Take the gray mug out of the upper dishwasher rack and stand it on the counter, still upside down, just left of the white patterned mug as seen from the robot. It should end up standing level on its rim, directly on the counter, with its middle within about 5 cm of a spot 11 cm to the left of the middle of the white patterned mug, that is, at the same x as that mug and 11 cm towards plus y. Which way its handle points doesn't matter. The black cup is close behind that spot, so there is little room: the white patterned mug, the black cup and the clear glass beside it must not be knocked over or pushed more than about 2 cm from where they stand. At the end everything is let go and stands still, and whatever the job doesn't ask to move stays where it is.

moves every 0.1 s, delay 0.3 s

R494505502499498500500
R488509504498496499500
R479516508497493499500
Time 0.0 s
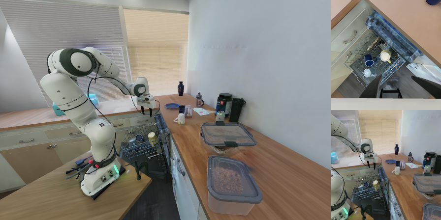C522 R453603470501600505583502444083e397491372

R475519510497491498500
R473522510497491498500
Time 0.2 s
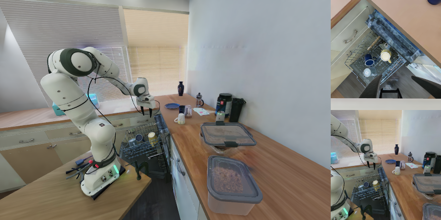C522 R450604471501600504585501447083e397491373

R474522510497491498500
R476521509497491499500
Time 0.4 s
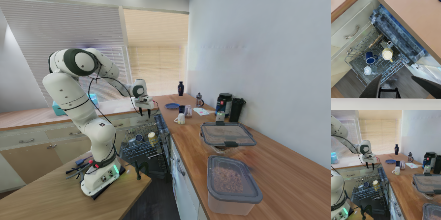C522 R445608473502600501588499453083e398491375

R476521509497491499500
R476522510497491498500
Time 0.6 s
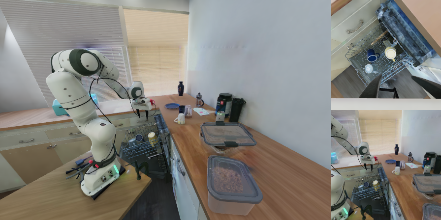C522 R439613475503600499591497459083e399491378

R475521510497491498500
R476522510497491498500
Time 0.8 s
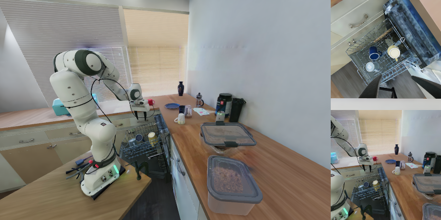C522 R434617476504600497594495466083e400491382

R477523509497491499500
R477524509497492498500
